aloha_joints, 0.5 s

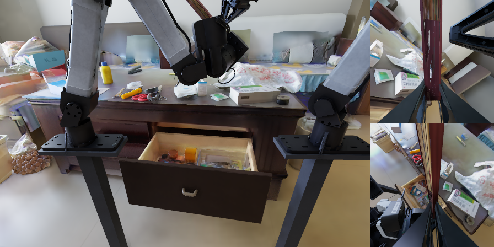R joints 48 73 85 -62 4 -1, 227 -76 820, 48 43 -76, 72 -69 7, 9. L joints -80 111 51 70 -58 -39, 216 -107 742, 92 -37 10, -32 -59 74, 21. Camera -408 1 801, 89 7 -45, 6 -100 -3
[-1.398, 1.929, 0.887, 1.230, -1.012, -0.683, 0.22, 0.836, 1.276, 1.479, -1.077, 0.073, -0.020, 0.09]

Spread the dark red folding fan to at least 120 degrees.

[-1.398, 1.929, 0.887, 1.229, -1.012, -0.683, 0.12, 0.850, 1.310, 1.457, -1.022, 0.086, 0.010, 0.08]
